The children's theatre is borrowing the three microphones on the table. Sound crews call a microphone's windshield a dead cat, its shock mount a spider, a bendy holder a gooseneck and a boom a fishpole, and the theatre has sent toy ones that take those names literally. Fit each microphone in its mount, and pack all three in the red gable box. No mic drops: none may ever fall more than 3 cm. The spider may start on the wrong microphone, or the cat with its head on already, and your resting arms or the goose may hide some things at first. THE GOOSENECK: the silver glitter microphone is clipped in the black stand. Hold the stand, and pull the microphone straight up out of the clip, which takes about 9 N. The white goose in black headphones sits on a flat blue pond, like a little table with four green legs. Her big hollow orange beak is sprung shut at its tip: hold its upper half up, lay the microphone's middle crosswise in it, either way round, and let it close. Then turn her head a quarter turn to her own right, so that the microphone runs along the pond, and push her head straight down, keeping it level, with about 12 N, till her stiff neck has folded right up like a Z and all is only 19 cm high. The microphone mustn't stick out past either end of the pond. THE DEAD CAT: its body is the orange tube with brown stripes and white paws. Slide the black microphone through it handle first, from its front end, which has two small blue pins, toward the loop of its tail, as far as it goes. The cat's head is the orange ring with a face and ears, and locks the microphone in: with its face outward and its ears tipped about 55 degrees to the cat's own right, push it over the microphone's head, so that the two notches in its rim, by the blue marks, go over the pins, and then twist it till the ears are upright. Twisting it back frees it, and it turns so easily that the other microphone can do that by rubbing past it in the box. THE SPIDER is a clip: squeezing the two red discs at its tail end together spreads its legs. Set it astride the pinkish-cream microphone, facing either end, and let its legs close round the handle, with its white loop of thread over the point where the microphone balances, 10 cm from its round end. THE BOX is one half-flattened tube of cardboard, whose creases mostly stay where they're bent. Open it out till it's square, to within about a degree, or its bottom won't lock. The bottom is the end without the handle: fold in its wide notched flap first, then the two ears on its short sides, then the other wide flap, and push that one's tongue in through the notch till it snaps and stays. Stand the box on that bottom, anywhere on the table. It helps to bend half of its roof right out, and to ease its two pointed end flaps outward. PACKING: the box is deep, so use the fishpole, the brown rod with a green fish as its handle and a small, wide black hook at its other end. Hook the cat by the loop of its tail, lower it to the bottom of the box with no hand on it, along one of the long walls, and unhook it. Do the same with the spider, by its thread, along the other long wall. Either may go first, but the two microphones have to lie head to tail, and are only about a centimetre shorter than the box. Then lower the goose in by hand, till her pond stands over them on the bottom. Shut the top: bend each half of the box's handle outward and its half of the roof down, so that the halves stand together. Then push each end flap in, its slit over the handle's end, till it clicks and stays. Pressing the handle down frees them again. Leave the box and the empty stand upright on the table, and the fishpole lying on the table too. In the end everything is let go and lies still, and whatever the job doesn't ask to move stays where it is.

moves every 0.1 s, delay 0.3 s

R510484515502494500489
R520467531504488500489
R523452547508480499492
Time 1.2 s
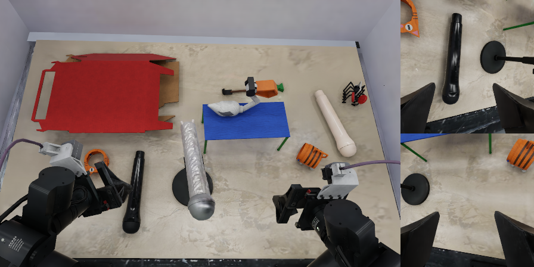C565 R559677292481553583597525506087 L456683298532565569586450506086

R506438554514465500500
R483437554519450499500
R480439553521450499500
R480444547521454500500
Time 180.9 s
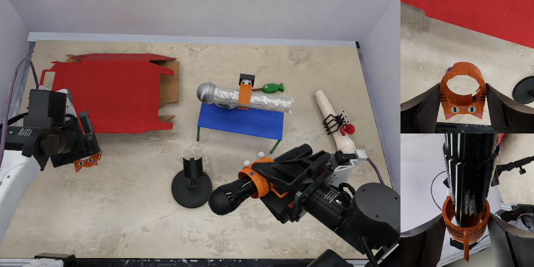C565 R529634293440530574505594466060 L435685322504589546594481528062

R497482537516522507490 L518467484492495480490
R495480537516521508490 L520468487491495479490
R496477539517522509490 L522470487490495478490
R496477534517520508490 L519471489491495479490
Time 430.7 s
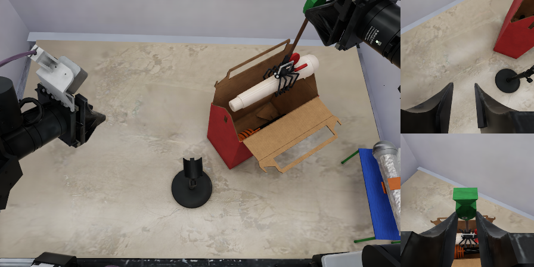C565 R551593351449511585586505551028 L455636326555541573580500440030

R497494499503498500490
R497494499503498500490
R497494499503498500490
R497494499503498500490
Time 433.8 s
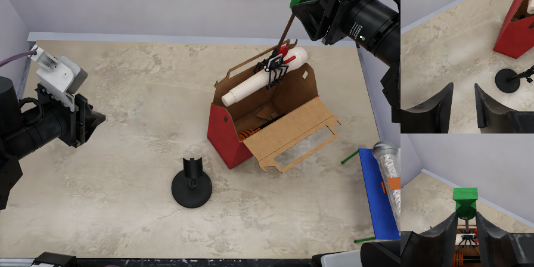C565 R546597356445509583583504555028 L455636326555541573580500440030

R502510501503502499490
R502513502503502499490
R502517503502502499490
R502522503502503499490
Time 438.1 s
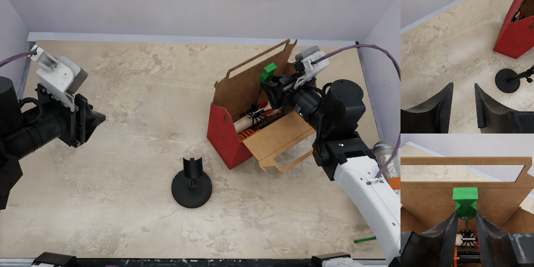C565 R545653357445510583583502555028 L455636326555541573580500440030

R502507501497501500490
R502507501497501500490
R502507501497501500490
R502507501497501500490
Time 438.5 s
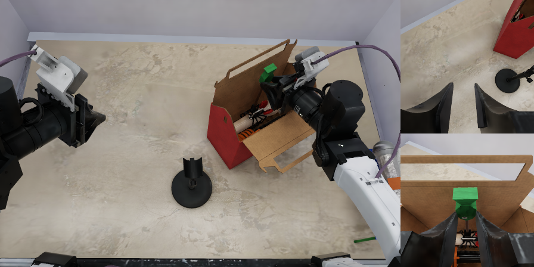C565 R545654357445510583584502555028 L455636326555541573580500440030

R502507501497501500490
R503507502497501500490
R503507502497501500490
R503506501497501500490
R502505501
R502504500
R502504500
R499502504
R496500507499501501490
R495499510
R493495511
R494490509
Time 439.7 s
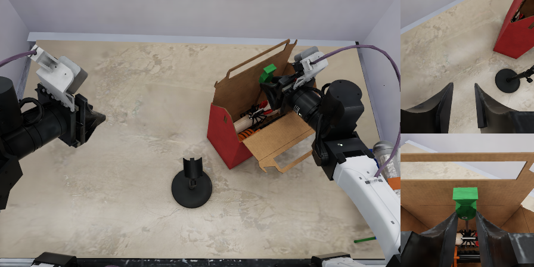C565 R545655357445511583584503555028 L455636326555541573580500440030

R496490506
R497490504
R498490503
R498485502
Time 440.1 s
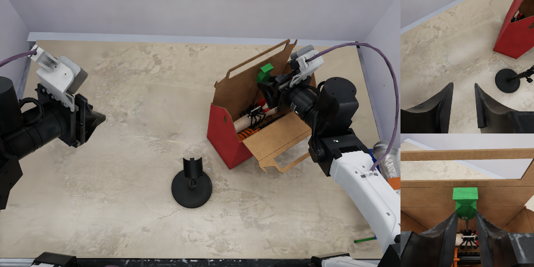C565 R544657359445512583584504555028 L455636326555541573580500440030

R498481500500500500490
R498475500
R498470499
R499470498
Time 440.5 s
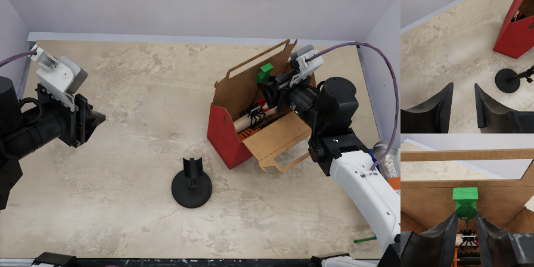C565 R544657359445512583584504555028 L455636326555541573580500440030

R499471496
R499472495
R499471494
R495470486
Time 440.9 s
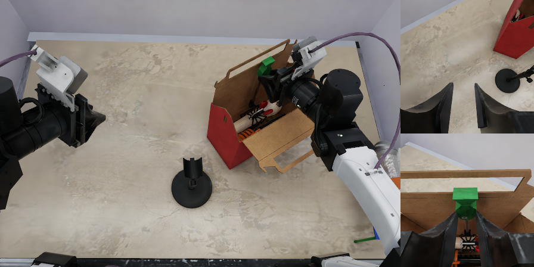C565 R544651360445512583584504555028 L455636326555541573580500440030

R490469478501501501490
R486472470
R484475468500500501490
R491483477
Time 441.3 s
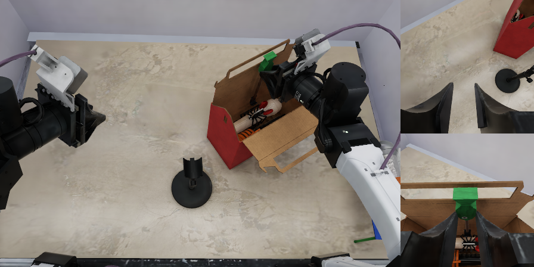C565 R543647359446513583584504554028 L455636326555541573580500440030

R494491481497502500490
R496496484496502500490
R494495482497502500490
R495491483
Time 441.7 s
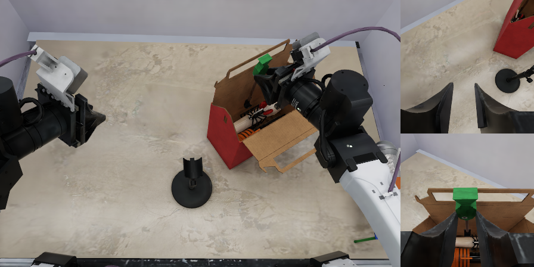C565 R538639351444509582583503556028 L455636326555541573580500440030

R497491485
R498494488
R498497489
R497496488498501499490
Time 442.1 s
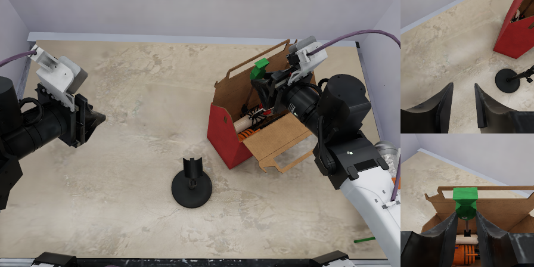C565 R536638348445510583583504555028 L455636326555541573580500440030

R497494487
R497493487
R498493490
R500494493
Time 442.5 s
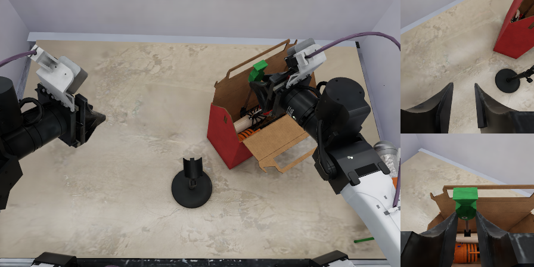C565 R535637346445511583584504555028 L455636326555541573580500440030

R501496495
R502496496
R501495495
R501495495
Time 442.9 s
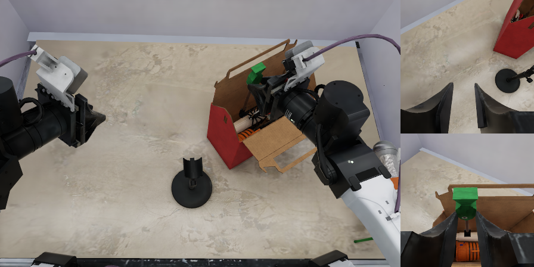C565 R534637344445511583584503555028 L455636326555541573580500440030

R501495495
R501495495
R501495495
R500494496
R500494497
R499494499
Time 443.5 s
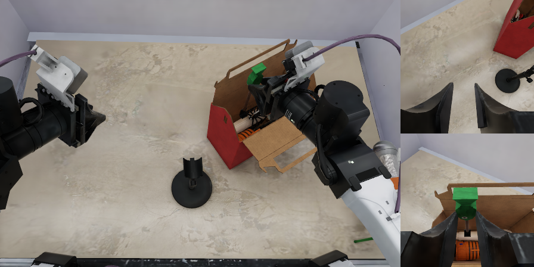C565 R534637344446512583584504554028 L455636326555541573580500440030

R500494500
R500494500
R499493500
R499493500
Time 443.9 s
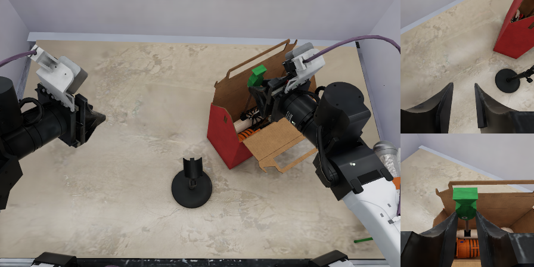C565 R534637343446513583584504554028 L455636326555541573580500440030

R499493500
R499493500
R500493500
R499493500
R500493500
R500493500
R500493501
R499493500
R500493500
R500494500
R500494501
R507481498502499500490
R515469495
R523457493503499500490
R522463493503499500490
R523468496501500500490
R522475499499500499490
